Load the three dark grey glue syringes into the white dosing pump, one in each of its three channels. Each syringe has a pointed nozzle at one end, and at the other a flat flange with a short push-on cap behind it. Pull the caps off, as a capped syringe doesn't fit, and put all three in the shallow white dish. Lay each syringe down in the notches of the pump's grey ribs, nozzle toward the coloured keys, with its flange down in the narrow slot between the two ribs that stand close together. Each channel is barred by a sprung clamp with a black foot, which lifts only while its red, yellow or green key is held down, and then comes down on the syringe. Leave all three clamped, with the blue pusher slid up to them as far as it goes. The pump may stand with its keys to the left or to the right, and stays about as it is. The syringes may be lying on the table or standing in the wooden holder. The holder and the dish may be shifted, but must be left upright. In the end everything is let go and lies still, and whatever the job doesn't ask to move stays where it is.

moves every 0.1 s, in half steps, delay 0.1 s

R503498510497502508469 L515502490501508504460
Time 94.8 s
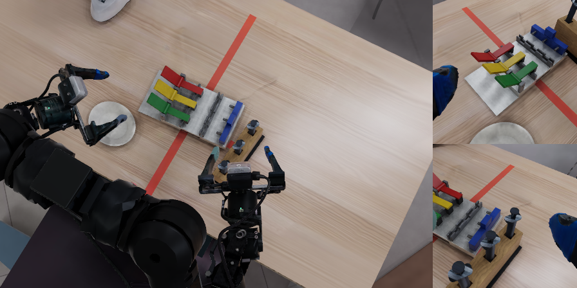C574 R505790333498526597600493504093e486758237 L445792363587533537541496409093e368757302

R503498522492502517469 L528506480499518510460
R508488547488506534482 L563506460500538518460
R513480569484508546500 L590506444501556526475e511534601
R517470585484510550500 L607502436501564526487e537548626
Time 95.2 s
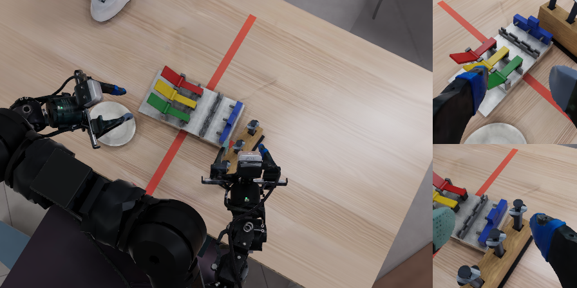C574 R507792337497536593599515498063e488761241 L454795358588543521524499403042e370761309

R520464592484510550500 L606504434504566530500
R522462594485510552500 L610508433504566528500
R526464595483512553500 L613510437503566526500
R526462593484512548500 L604528444503550522500e628522586
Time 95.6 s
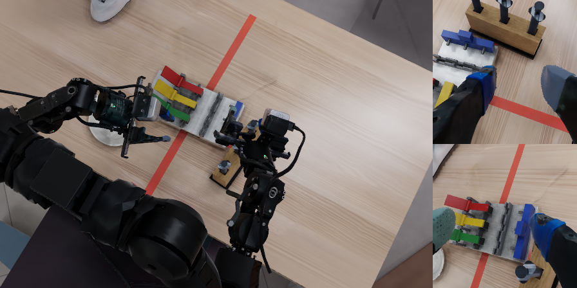C574 R509789351488548587586548485062e497769255 L474796345580559487484499401034e382771329

R526462591486512548500 L595546453504534516500e613504560
R519466570492508535500 L560552468502518512500
R513472553497506523500 L538540481501506506500
R504484528499502510500 L513526494
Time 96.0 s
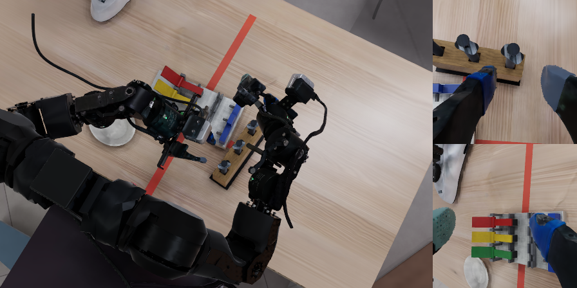C574 R515785366478555581563571469062e505771276 L494803334567567467459497409034e405775341

R500490514 L501510496e502494512
R499496504e493504509 L498504502e496492515
Re493504507 L495506507
R501498504 L497504504
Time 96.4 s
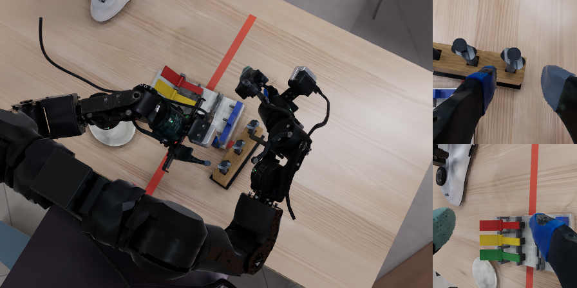C574 R515783369477555581561573468062e506771279 L495805333566567467458497409034e407775342

L494506503
L496506502
L498504502
hold
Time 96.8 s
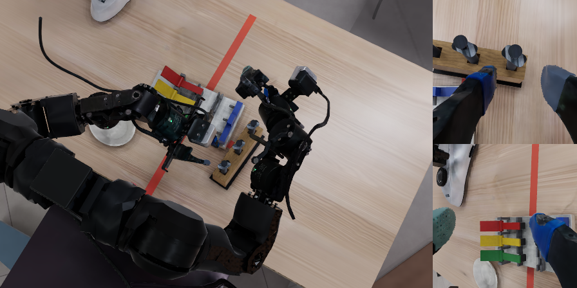C574 R515783369477555581561573468062e506771280 L495805334566568467458497409034e406775342

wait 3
L508510497
L517520492
L526530484
L534534479502502500500e529496508
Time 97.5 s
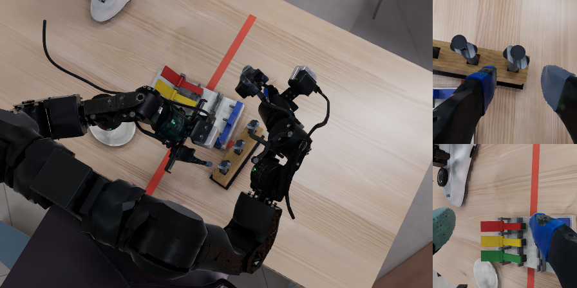C574 R515783369477554581561573469062e506771280 L497808333566568468458497409034e408775342

L526528484e524492515
L519520491
L512508496
L505502495
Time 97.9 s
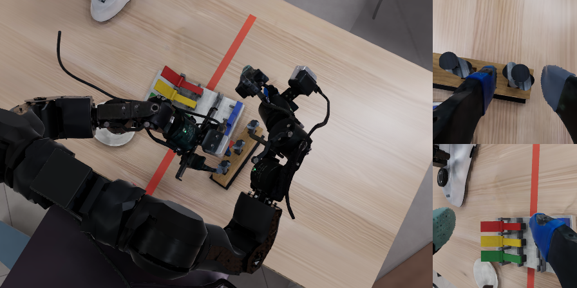C574 R515783369477554581561573469062e506771280 L501813331565569468458498409034e412774343

L504498498
L504498498
L504498498
L502498498
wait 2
L500500500500500498466
L498502500500500498466
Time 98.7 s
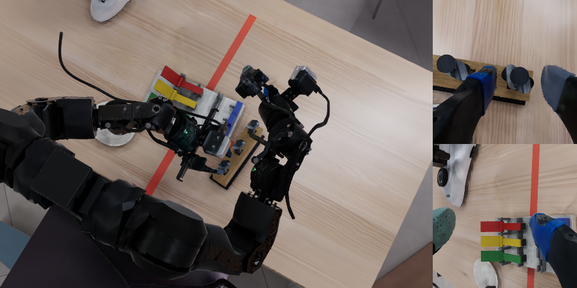C574 R515783369477554581561573469062e506771280 L502813331566568468458498409027e413774343

L496504501498500500481
L498502500498500500488
L498492500500500502488
L498482500500500502488
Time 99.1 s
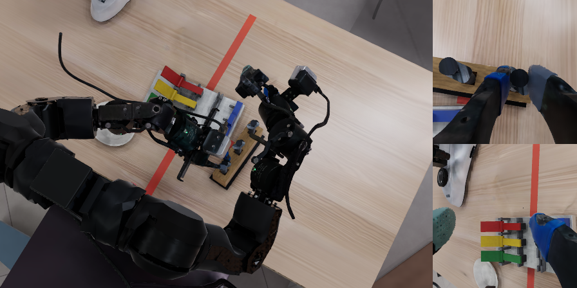C574 R515783369477554581561573469062e506771280 L502813331566568468458498409013e413774343

L498450502e497486525
Re489506507 L500422502e500482530
Re487508508 L498396514510498487490
R496498501 L493382527517494478490
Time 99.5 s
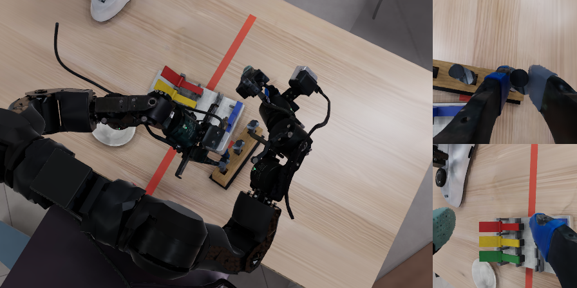C574 R515783369477554581561573468062e505771280 L501803330566568468458498409013e412772346

L481418555531486460490
L473460572541480446490
L457498572542478450490
L460498568542480448490
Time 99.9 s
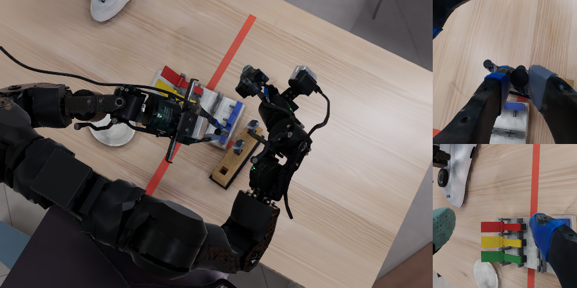C574 R515783369477554581561573469062e504772281 L499787344587549492473533409013e400770347

L463496571541480446490
L459504576540478448490
R480494501497496510500 L460508578542476450490
R462486501495494521500 L460510580542476450490
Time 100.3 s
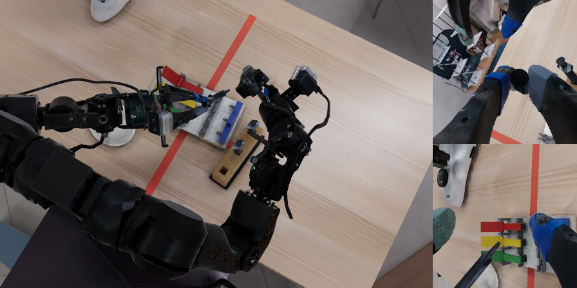C574 R514783369476555580560573468062e504772281 L492782358599507515507564424013e388770341

R422470508491490539500 L462508578540476452490e528530466
R391458514487484552500 L463508575540476454490e552538465
R390476535491484541500 L471512556528482466490
R406498551497490527500 L479514541516486482490
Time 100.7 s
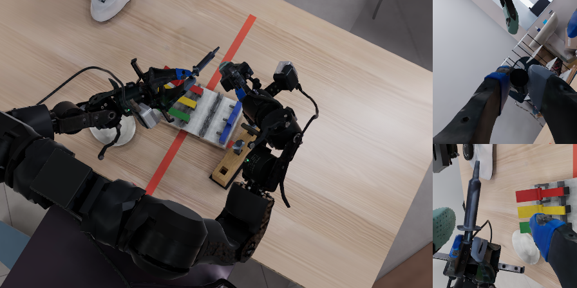C574 R499779370456552573540584465062e502772286 L484781372591466525542574448013e392774336

R429520556498494516500 L491504523509492491490
R446530553499496506500 L498498514
R467522541 L499498506e508508481
R475512527 L499498506e507508477
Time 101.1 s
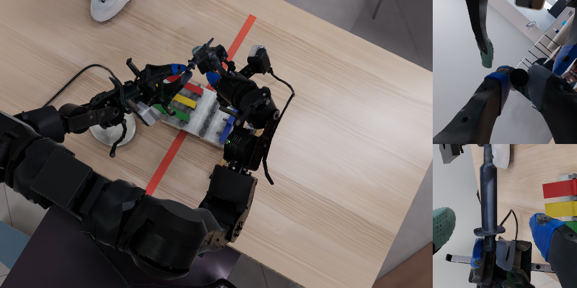C574 R487783379448549570533587464062e496773293 L482782375587459526549574454013e397776335

R490504515 L495502505
R497500506 L496506501
L498504498
hold
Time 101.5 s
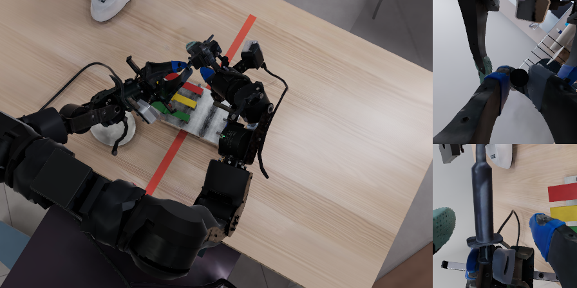C574 R485784382448548570533588464062e495773296 L482781376587458527550574455013e398777333

hold
hold
hold
hold
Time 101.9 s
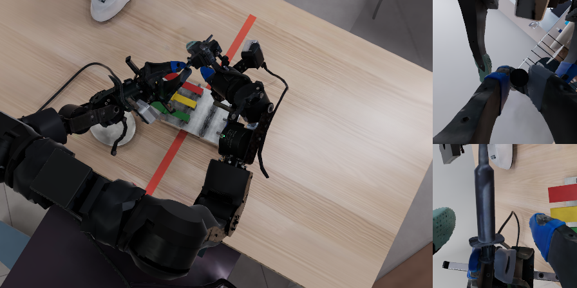C574 R485784382448548570533588465062e495773296 L482781376587458527550574455013e398777332

hold
hold
hold
R502496504500500500460
R505494507500500500460
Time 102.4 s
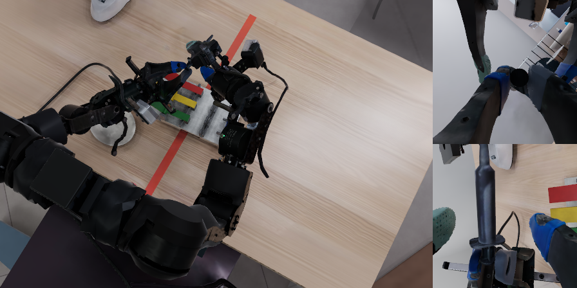C574 R485784382448548570533588465055e495773296 L482781376587458527550574455013e398777332

R503494506500500500460
R500496502500500500472
R498500498500500500486
R498500498500500500488
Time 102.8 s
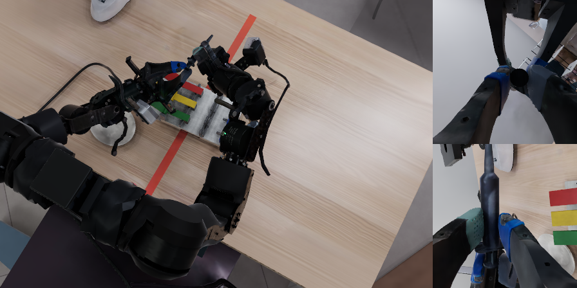C574 R486783383448548571533588465013e495773297 L482781376587458527550574455013e398777332

R500500500500500502488 L498500496
R502502504498500502488 L493498493
R505502509 L486498484e488504471
R512498517 L483496474e483504466
R525500523505500491490 L479494462
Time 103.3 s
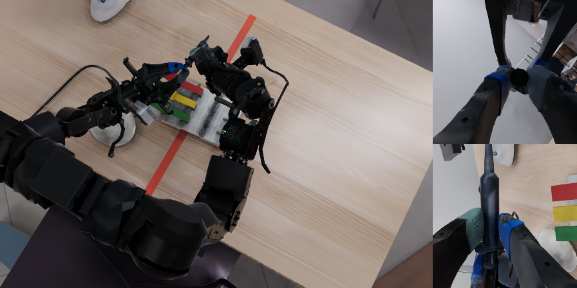C574 R483784383444548568532588464013e496772298 L480782376586460530550574455013e396777329

R542504529508498483490 L479494450502506500490
R551514518513494464490 L463510450481504512490
R518520486513478458490 L449530480457488526490e428474445
R511528474512472452490 L444540485446486531490e426466445
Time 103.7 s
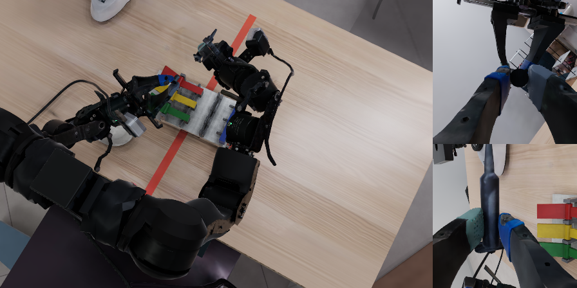C574 R488786386448552568548584473013e499770300 L474784369588468534546572448013e388776323

R511530472510472450490 L444538491444484532490
R512536468508470451490 L445538495444486534490
R510534468508468451490 L447540493444486534490
R512536470506466451490 L447538493446486533490
